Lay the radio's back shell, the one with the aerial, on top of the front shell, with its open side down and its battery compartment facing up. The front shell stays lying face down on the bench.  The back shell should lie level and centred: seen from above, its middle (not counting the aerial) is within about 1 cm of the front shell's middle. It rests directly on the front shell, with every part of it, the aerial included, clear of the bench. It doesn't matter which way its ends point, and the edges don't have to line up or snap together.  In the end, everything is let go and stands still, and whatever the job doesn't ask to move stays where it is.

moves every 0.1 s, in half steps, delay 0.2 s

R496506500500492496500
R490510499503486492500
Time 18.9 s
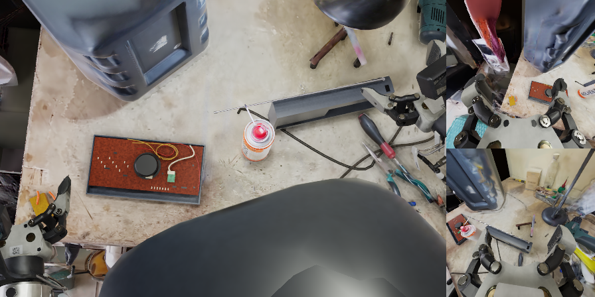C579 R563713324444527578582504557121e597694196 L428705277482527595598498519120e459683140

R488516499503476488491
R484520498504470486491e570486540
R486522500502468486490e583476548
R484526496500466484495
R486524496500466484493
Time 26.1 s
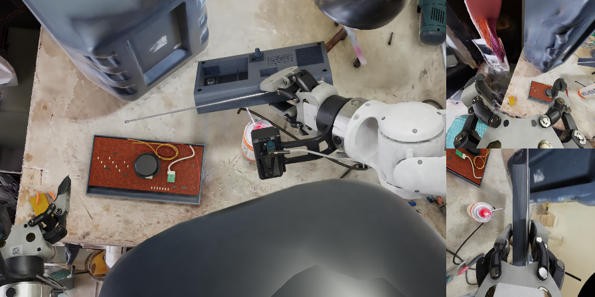C579 R516714311437562547479428567036e630651270 L428705277482527595598498519120e459683140

R450496476508492501490e468544518
R443502473510492499490
R428506463510490499490
R454504477506494499490
R456512477506492501490
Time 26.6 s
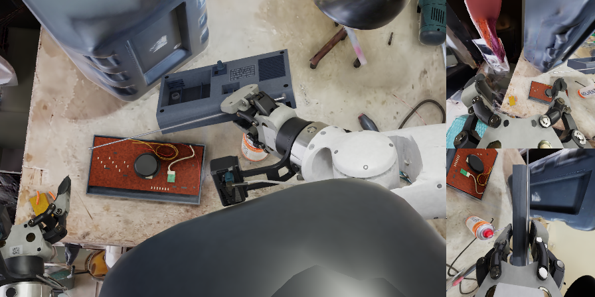C579 R503713305436559549474423559036e621661277 L428705277482527595598498519120e459683140

R449520474508492503490
R436526462505488505490
R460518477504492502490
R466526480505494505490e477536491
R459536475507492511490e476544485
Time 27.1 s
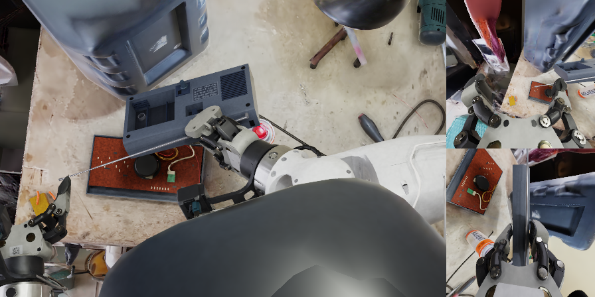C579 R489717297431555547470420551036e609671281 L428705277482527595598498519120e459683140

R452550462503490512490
R470534478501494506490
R480538482503496508490
R480542484508496515490
R485552476505494513490
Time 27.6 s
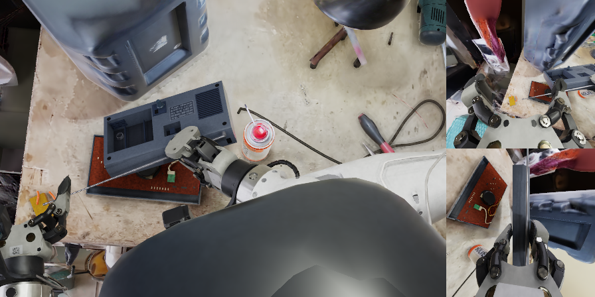C579 R482725292426550545472416547036e604678280 L428705277482527595598498519120e459683140

R488544480503496510490
R489528489503498508490
R493524489503498508490
R495518491503498508490
R499518494503498506490
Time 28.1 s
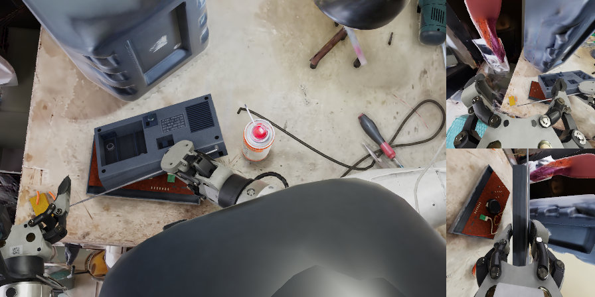C579 R478735288419538545481411542036e601683276 L428705277482527595598498519120e459683140

R497514494503498506490e500514484
R496514496503500506490e500514484
R496512496501500506490
R496512498501498506490
R496506498501498506490
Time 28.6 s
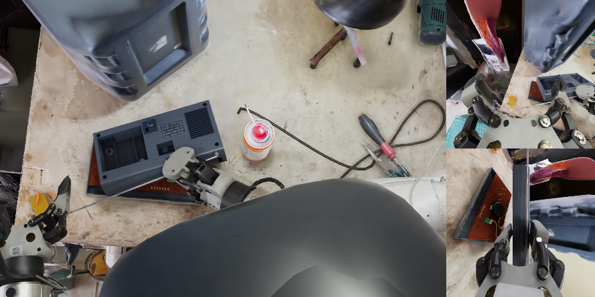C579 R478739287417533546486409540036e601686273 L428705277482527595598498519120e459683140

hold
R496498498
R496496500
R496496500
hold
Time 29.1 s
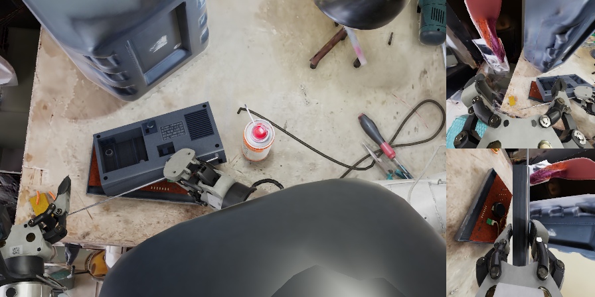C579 R478741286416531545488409539036e600687272 L428705277482527595598498519120e459683140

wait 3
R481510492
R468520484
R466522480
R479516488
R489518493
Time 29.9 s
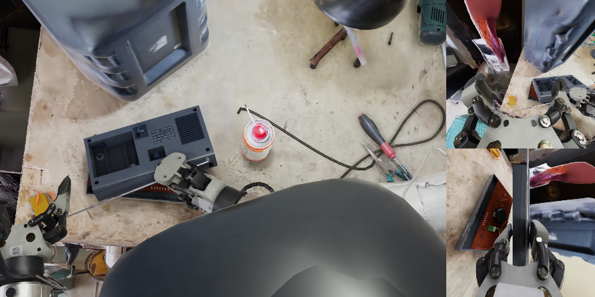C579 R473742284416530545488409539036e596690272 L428705277482527595598498519120e459683140

R493522495
R493522495
R493518493
R495516495
R495514495
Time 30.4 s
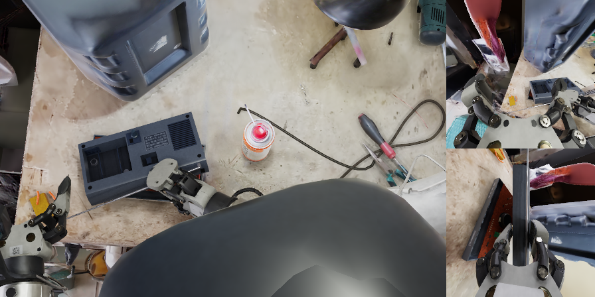C579 R470747283416530545488409539036e592692270 L428705277482527595598498519120e459683140

R496514496
R496516496
R498512496
R500506498
hold
